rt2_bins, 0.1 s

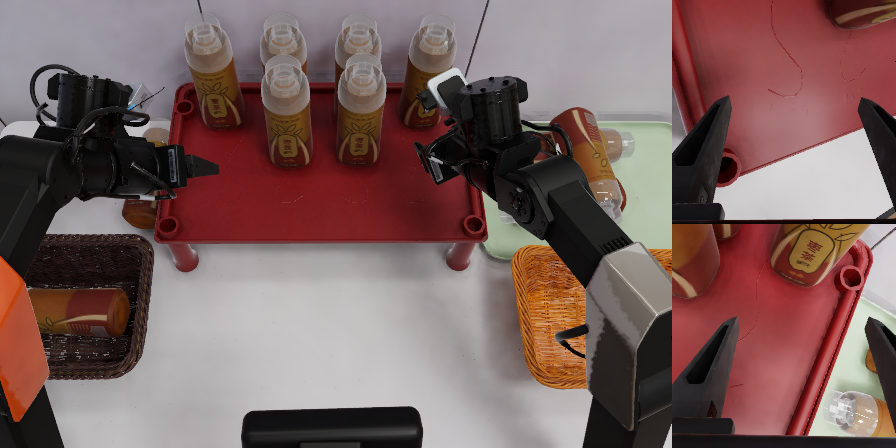R 476 -162 203, 76 16 -63, 38 -89 23, 79. L 425 182 189, 44 -47 -76, -17 -88 45, 78. Camera -3 -1 862, 46 -1 -89, -1 -100 1

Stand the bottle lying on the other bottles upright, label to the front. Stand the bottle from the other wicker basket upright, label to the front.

0 131 107 127 114 130 113 46 115 145 123 125 151 152 48
